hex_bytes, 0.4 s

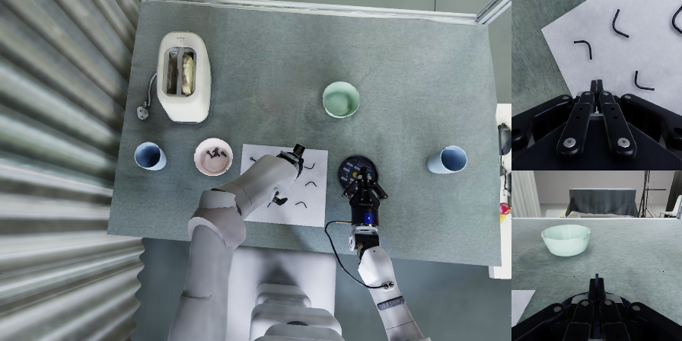R 318 989 149, 8 17 98, 100 0 -8, 4. L 113 996 168, 22 96 18, -46 26 -85, 4. Camera 1049, 0 99 15, 100 0 0

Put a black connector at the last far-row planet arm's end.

800800800800800800FFF8E97B18BA92486271DFD4
